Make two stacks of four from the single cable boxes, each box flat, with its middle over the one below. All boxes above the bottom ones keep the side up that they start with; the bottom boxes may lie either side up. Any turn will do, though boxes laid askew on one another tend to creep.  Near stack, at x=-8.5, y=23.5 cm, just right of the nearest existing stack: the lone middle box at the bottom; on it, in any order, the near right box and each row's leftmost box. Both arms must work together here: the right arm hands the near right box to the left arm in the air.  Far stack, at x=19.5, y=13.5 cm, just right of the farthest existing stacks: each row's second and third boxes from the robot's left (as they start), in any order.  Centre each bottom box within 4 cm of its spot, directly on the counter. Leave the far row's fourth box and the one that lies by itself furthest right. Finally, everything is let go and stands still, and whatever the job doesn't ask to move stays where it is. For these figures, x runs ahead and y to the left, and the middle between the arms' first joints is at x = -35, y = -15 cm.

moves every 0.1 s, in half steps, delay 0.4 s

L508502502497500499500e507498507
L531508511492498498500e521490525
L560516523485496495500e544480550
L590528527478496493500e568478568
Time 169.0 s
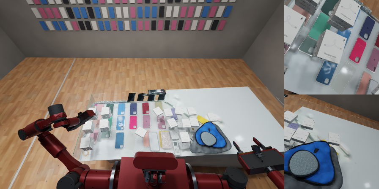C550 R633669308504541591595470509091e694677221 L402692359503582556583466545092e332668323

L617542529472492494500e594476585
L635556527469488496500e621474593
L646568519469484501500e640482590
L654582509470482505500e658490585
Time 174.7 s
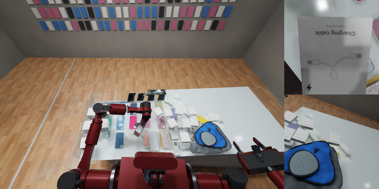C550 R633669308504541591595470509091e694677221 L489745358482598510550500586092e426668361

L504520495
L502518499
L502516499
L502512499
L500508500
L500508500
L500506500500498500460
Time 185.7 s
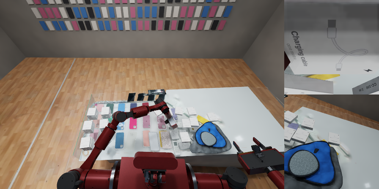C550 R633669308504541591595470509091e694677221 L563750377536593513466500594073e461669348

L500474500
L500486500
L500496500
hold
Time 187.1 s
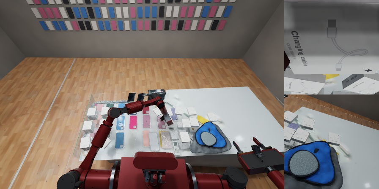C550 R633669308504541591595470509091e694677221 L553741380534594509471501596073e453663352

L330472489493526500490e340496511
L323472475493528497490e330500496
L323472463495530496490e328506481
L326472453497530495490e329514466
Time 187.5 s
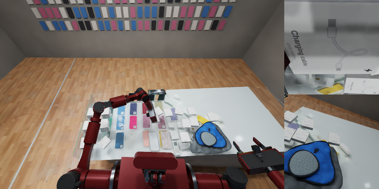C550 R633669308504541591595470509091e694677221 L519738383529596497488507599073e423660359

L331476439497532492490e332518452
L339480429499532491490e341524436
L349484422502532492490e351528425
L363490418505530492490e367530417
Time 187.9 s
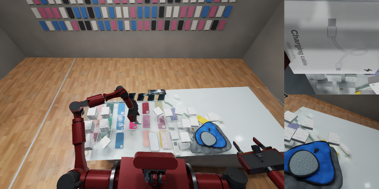C550 R633669308504541591595470509091e694677221 L482732375529595486512511599073e387660358

L377496418506526491490e381532413
L395500423506522491490e398534414
L411502427506522494490e420532421
L428504434505518497490e437528429
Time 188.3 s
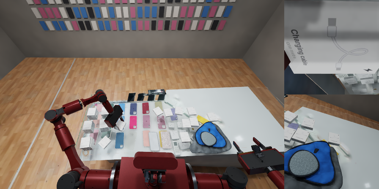C550 R633669308504541591595470509091e694677221 L452729362530593479535510593073e358665347

L444504448505514497490e452522441
L460504461503510498490e465518454
L479504478502504499490e481510474
L493502493e493504490
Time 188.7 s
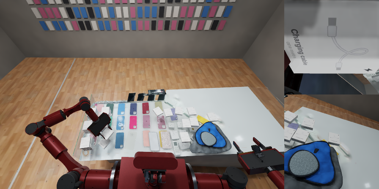C550 R633669308504541591595470509091e694677221 L427728343530593477555503584073e335672328

hold
hold
hold
hold
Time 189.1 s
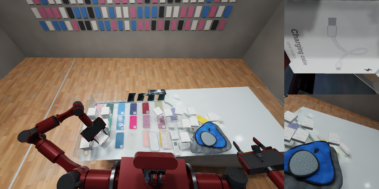C550 R633669308504541591595470509091e694677221 L420729336530593477560500580073e328675319

L500512500
L500524500
L499526498
L499528498
L500524500
L500524500
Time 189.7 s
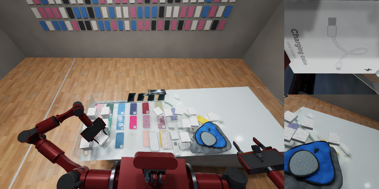C550 R633669308504541591595470509091e694677221 L420731335530593478560500580073e328676319

L500526500
L500526500
L499524498
L499522498
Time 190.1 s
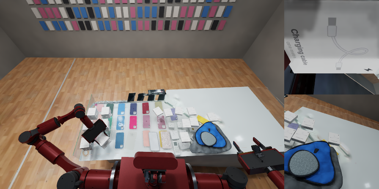C550 R633669308504541591595470509091e694677221 L420736335530593478560500580073e328678319

L500516500
L500512500
L500514500
L500512500
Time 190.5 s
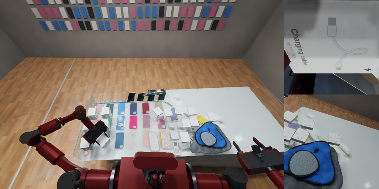C550 R633669308504541591595470509091e694677221 L419742335530593478560500580073e327680319

L500508500
L500504500502500499520
L500500500502500499520
L500500500500500500507
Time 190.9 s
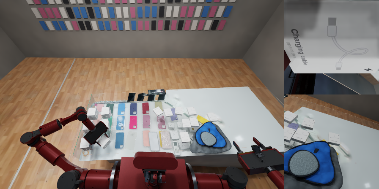C550 R633669308504541591595470509091e694677221 L419744335530593478560500580073e327682318

hold
hold
hold
L500488500
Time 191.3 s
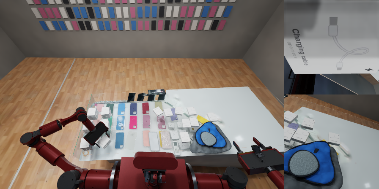C550 R633669308504541591595470509091e694677221 L419745335530593478560499580092e327682318

L500476500
L500472500
L500472500
L500476500
L500488500
hold
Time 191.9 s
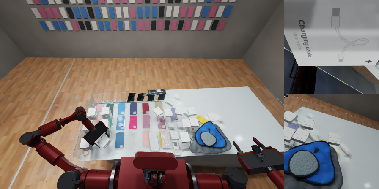C550 R633669308504541591595470509091e694677221 L419743335530593478561499580092e327681318

hold
hold
L506500506e505496508
L523498524496492501500e519490528
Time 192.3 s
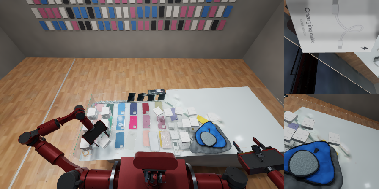C550 R633669308504541591595470509091e694677221 L419739335530593478561499580092e327680318

L542496546492484503500e536482551
L564496565491478504500e556474571
L586498585489470505500e576468587
L604504597488464508500e598464596
L622508607489462509500e618460597
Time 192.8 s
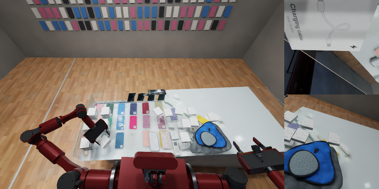C550 R633669308504541591595470509091e694677221 L423738338531592477557501582092e330678323

L638514613492458510500e641458594
L648518613495454510500e655460583
L660520610499454513500e671464572
L667520606504454509500e679470555
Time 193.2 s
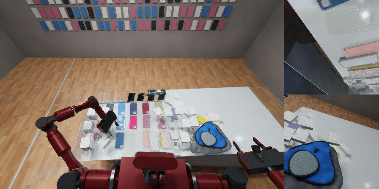C550 R633669308504541591595470509091e694677221 L442738358532592477534511593092e348671340

L667518594509456506500e676476535
L665516581512460507500e677482518
L660510570514462503500e669488502
L647502552515468497500e647494490
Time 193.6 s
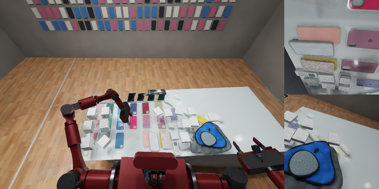C550 R633669308504541591595470509091e694677221 L475742383532594486497515599092e382663357

L633496542516474495500e627498482
L608494530514480496500e602502481
L579494515509486496500e576504481
L545496507505492497500e543502489
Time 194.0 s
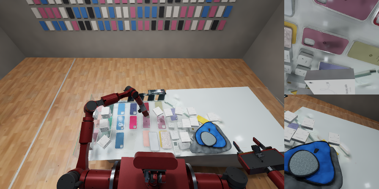C550 R633669308504541591595470509091e694677221 L509744400531595504466507594092e417660361

L517500501e517502496
hold
hold
hold
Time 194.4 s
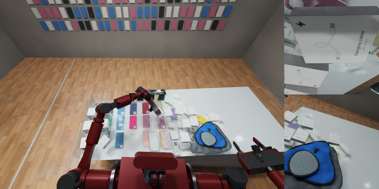C550 R633669308504541591595470509091e694677221 L530743406533593517453501588092e437660357

hold
L508508505
L513516508
L516520506
L509512503
L503512501
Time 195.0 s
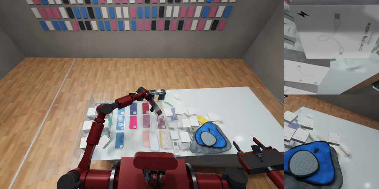C550 R633669308504541591595470509091e694677221 L532743407533593518452500588092e439660357

L500516500
L500518500
L500516500
L500510500
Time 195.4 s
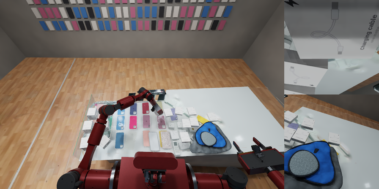C550 R633669308504541591595470509091e694677221 L534746408533593518452500588092e442663357

L500508500
L500510500
L500506500501500502469
L500502500501500502469
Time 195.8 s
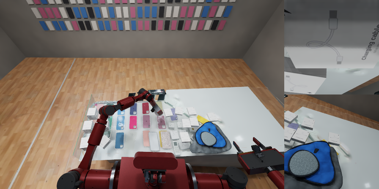C550 R633669308504541591595470509091e694677221 L534749408534592518452501587092e442665357

L500500500500500500489
L500500500500500500489
L500500500500500500489
L500488500
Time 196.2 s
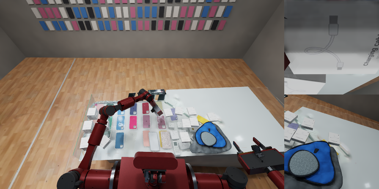C550 R633669308504541591595470509091e694677221 L534750408533593518452500588073e442666357

L500476500
L500472500
L500472500
L500480500
L500492500
hold
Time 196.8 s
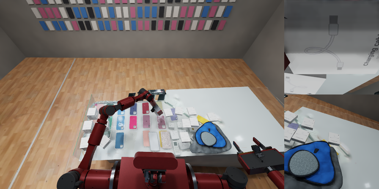C550 R633669308504541591595470509091e694677221 L534748408533593518452500588073e442664357

hold
hold
L492502498498502501490e494502502
L467504490494506502490e471500510
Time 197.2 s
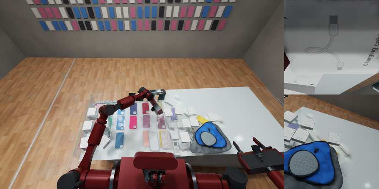C550 R633669308504541591595470509091e694677221 L534745408533593518452500588073e442663356

L438504478488512503490e440498518
L408500469485518503490e410498523
L387494452481526500490e381498523
L369484438480532499490e359502518
L355474425483536497490e342508507
L344464415486540493490e326514494
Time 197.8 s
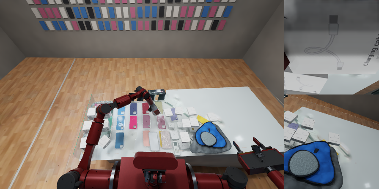C550 R633669308504541591595470509091e694677221 L525745404532594510458504591073e432662359

L339456407490546488490e322520476
L332452397496548486490e317526457
L333454394502546484490e324532438
L336460395507546486490e332536421
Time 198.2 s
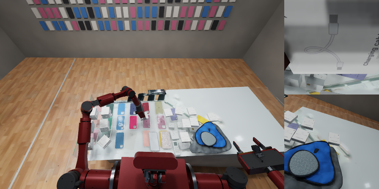C550 R633669308504541591595470509091e694677221 L500742391533594492480516597073e407663362

L342470393511544488490e348538410
L356480400515540490490e367538403
L375488407517534494490e390536405
L390496416517528496490e409534409
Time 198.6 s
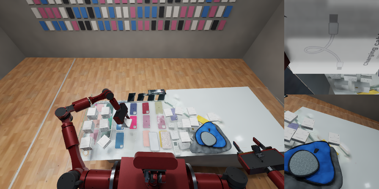C550 R633669308504541591595470509091e694677221 L461731366535590474523518596073e365669351

L413502433515522497490e431528421
L437504451512516500490e453520440
L466502470506510501490e476510468
L488502489e492502488
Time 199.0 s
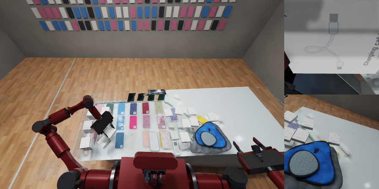C550 R633669308504541591595470509091e694677221 L434728347533591474549507587073e340676334

hold
hold
hold
hold
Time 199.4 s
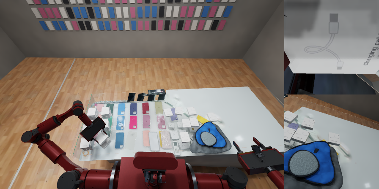C550 R633669308504541591595470509091e694677221 L420728335530593477560500580073e329680321

L498512501
L498524501
L500528500
L500528500
L499526498
L499528498
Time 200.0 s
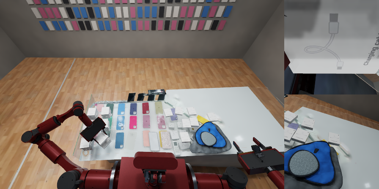C550 R633669308504541591595470509091e694677221 L420729335530593478561500580073e329680321

L500524500
L500518500
L500516500
L500512500
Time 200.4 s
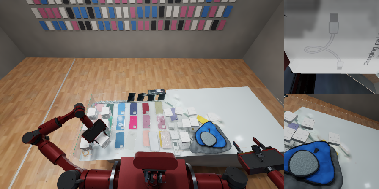C550 R633669308504541591595470509091e694677221 L420735335530593478561500580073e328683320

L500508500
L500504500501498502520
L500502500501498502520
L500500500500500500507
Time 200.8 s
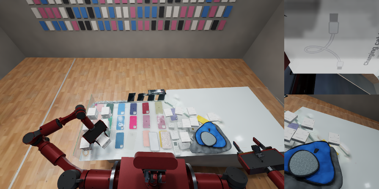C550 R633669308504541591595470509091e694677221 L420739335530593477560500580073e328685320

hold
hold
hold
L500488500
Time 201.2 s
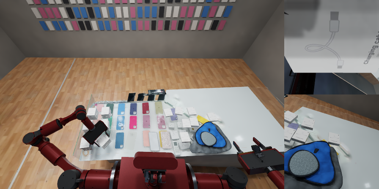C550 R633669308504541591595470509091e694677221 L419741335530593478560500580092e328685320

L500476500
L500472500
L500472500
L500472500
L500472500
L500472500
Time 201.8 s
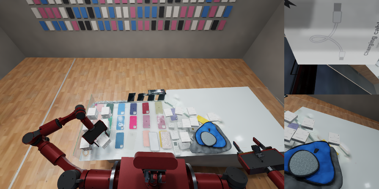C550 R633669308504541591595470509091e694677221 L419738335530593478560500580092e328684320

L500472500
L500484500
hold
hold
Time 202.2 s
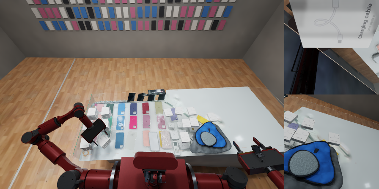C550 R633669308504541591595470509091e694677221 L419732335530593478560500580092e328682320

hold
hold
Re500498500
R502498499498500497500e499492498
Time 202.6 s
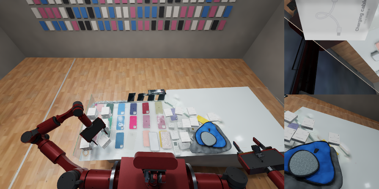C550 R633669308504541591595470509091e694677221 L419729335530593478560500580092e328680320

R503498501495498492500e496484498
R504496502492496488500e495478496
R506494501490496485500e492470495
R506494501488496482500e491460497
R505494504486494478500e490452499
R505492504484492475500e488446503
R504492507481490472500e487438509
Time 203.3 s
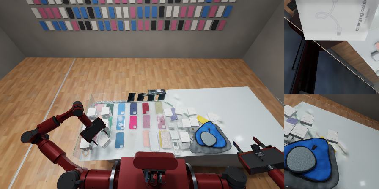C550 R634668308505545589592464513091e693674220 L419729335530593478560500580092e328680320

R503490512478488469500e485430514
R501490516475486469500e484426523
R499492520475484466500e482424531
R496494527473480465500e481422541
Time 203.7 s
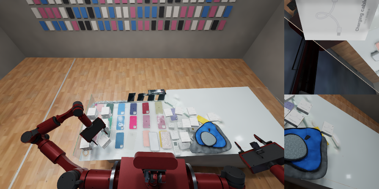C550 R635667309509553584583450523091e691663221 L419729335530593478560500580092e328680320

R492494532470476465500e479422552
R488496537468472466500e479422564
R487502542465470465500e477426575
R483510547464466466500e474430589
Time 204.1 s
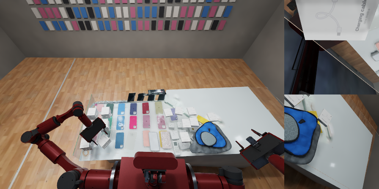C550 R635665312514563576568438539091e688650225 L419729335530593478560500580092e328680320

R476514551462462467500e474438598
R474522555461460470500e473448608
R469532559461458473500e473460620
R464538562460454476500e471470627
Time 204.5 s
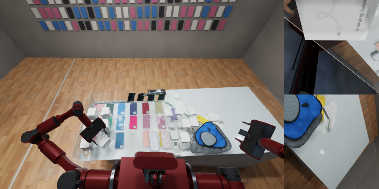C550 R632664321518577561534437570091e683632241 L419729335530593478560500580092e328680320

R461548561457450478500e468484633
R457558559457450482500e468500638
R454566554458450487500e467516636
R452574551458450491500e466530634
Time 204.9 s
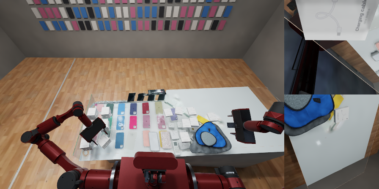C550 R626669333520588544495456590091e677622264 L419729335530593478560500580092e328680320

R451580546458450494500e465544633
R449586538460450497500e465558626
R449590531461450502500e467570617
R449590524461452506500e467578607
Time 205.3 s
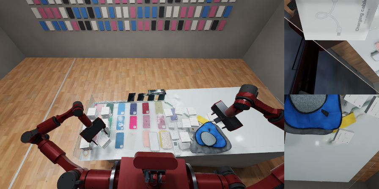C550 R617681345518596522455488588091e671623292 L419729335530593478560500580092e328680320

R448594515462454508500e466586598
R451592508464458511500e466590587
R451590501465460513500e468594576
R452586496468464514500e468594564
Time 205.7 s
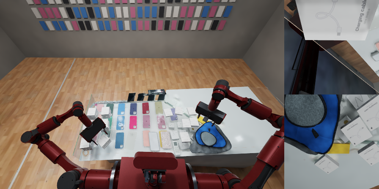C550 R606699353515599500424512564091e663635318 L419729335530593478560500580092e328680320

R457582490469468515500e470594553
R461574487472470516500e474588541
R461568485475474516500e474584534
R466560484477478515500e477578527
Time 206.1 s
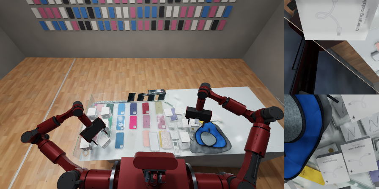C550 R595718355510597478407517533091e657654336 L419729335530593478560500580092e328680320

R472552483480480513500e482568519
R476544485484484513500e484556513
R481534486488488510500e488544508
R486524490492492505500e492532505
